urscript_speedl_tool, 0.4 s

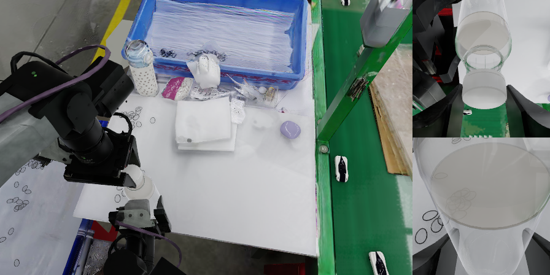R -139 675 221, -6 8 99, 100 -2 6, 60. L -144 527 224, 2 100 2, 11 -2 99, 38. Camera 728, 0 87 50, 100 0 0

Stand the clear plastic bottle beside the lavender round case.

speedl(in_tool([0.000, 0.001, 0.000, -0.01, 0.00, 0.00]), a=5) # right
rq_move(201) # right
speedl(in_tool([0.000, 0.001, 0.023, 0.01, 0.00, 0.00]), a=5) # left
rq_move(160) # left
